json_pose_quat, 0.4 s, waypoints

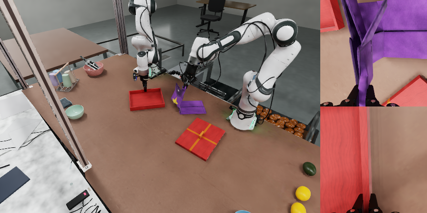R 238 -273 51, -4 -1 -100, -58 -81 3, 9. L 177 119 242, 33 -2 -94, -67 70 -25, 12. Camera 1082 759 972, -54 -54 -64, -71 71 0
{"right": {"position": [0.238, -0.273, 0.051], "rotation": [0.012, 0.952, -0.307, -0.015], "gripper": 0.009}, "left": {"position": [0.177, 0.119, 0.242], "rotation": [0.149, -0.381, 0.909, -0.074], "gripper": 0.012}}

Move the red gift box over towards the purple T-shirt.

{"right": {"position": [0.214, -0.219, 0.056], "rotation": [0.000, 0.931, -0.365, -0.001], "gripper": 0.000}, "left": {"position": [0.178, 0.120, 0.242], "rotation": [0.148, -0.380, 0.910, -0.073], "gripper": 0.000}}
